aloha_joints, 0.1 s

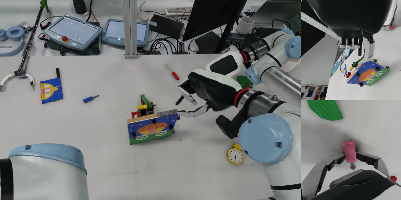R joints 71 -39 27 -105 -162 -122, 758 -388 7, 24 9 -97, -36 93 0, 23, tips 25 109 203, 29 145 204, 11 102 144, -14 105 142, -31 108 141. L joints -13 -190 -44 -57 -38 -98, 499 -147 240, -12 70 -70, 99 16 -1, 25, tips -29 101 210, -31 140 211, -15 98 148, 10 103 143, 26 109 141. Camera 189 -13 804, 52 -6 -85, -5 -100 4
[-0.222, -3.314, -0.768, -0.994, -0.660, -1.709, 0.26, -0.029, 0.101, 0.210, -0.031, 0.140, 0.211, -0.015, 0.098, 0.148, 0.010, 0.103, 0.143, 0.026, 0.109, 0.141, 1.240, -0.673, 0.471, -1.831, -2.826, -2.134, 0.25, 0.025, 0.109, 0.203, 0.029, 0.145, 0.204, 0.011, 0.102, 0.144, -0.014, 0.105, 0.142, -0.031, 0.108, 0.141]

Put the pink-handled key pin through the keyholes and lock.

[-0.229, -3.310, -0.787, -0.976, -0.669, -1.743, 0.34, -0.028, 0.101, 0.209, -0.031, 0.139, 0.211, -0.015, 0.098, 0.148, 0.010, 0.103, 0.143, 0.026, 0.109, 0.140, 1.245, -0.683, 0.499, -1.836, -2.828, -2.121, 0.00, 0.025, 0.108, 0.203, 0.029, 0.145, 0.204, 0.011, 0.102, 0.144, -0.014, 0.105, 0.142, -0.031, 0.108, 0.141]
